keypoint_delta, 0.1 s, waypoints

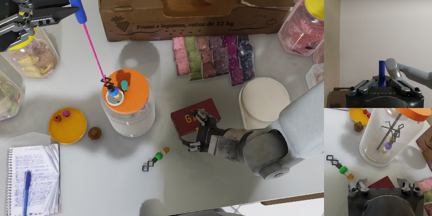R 59 881 251, -54 72 43, 20 -39 90, 69. L -123 369 274, 99 -10 14, 14 0 -99, 14. Camera 980, 0 95 33, 100 0 0

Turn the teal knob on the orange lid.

R492506494454462497490489505 L500501504498498516502498489
